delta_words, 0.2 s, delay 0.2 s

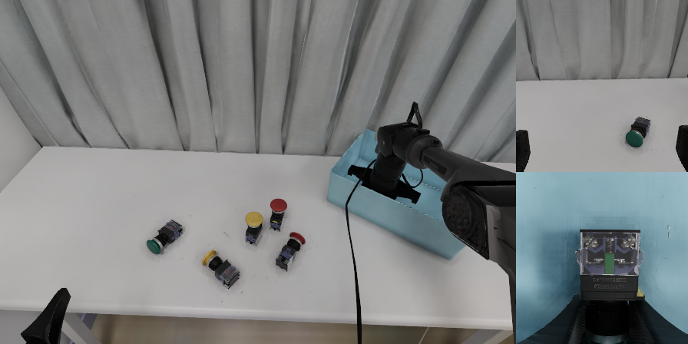R 308 540 515, 14 97 20, 81 0 -59, 28. L -287 369 174, 5 13 99, 100 -1 -5, 101. Camera 567, 1 66 75, 100 -2 0

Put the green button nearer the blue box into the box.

R left 1 up 3 tipaway 1 close 28
